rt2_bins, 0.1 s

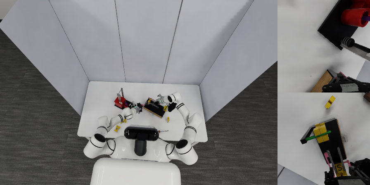R 470 -110 170, 29 32 -90, -71 70 2, 50. L 469 13 60, 57 -30 -77, 82 30 49, 0. Camera -151 -2 1458, 48 3 -88, 7 -100 0

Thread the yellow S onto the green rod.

0 131 133 127 131 123 147 48 128 128 128 128 128 128 255
